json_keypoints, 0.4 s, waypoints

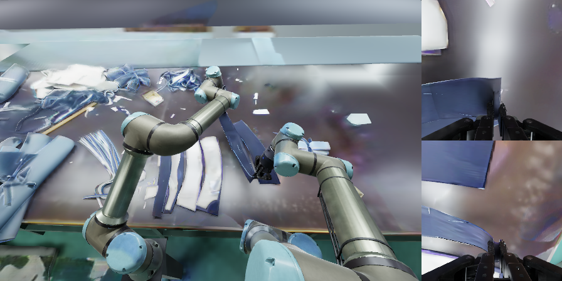R 323 -205 159, -5 25 -97, -98 -20 0, 9. L 802 -67 164, 16 -22 -96, 98 11 14, 8. Camera -93 1 915, 65 2 -76, 1 -100 -2
{"right": {"points": [329.3, -234.9, 274.6, 337.4, -201.8, 158.7, 309.2, -207.6, 158.6]}, "left": {"points": [782.3, -39.8, 279.4, 815.7, -65.2, 166.1, 787.7, -68.2, 162.1]}}

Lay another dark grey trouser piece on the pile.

{"right": {"points": [356.9, -338.5, 257.3, 359.5, -305.6, 141.4, 339.6, -310.5, 141.4]}, "left": {"points": [804.0, -123.8, 256.6, 838.4, -146.9, 143.5, 818.5, -149.9, 139.9]}}
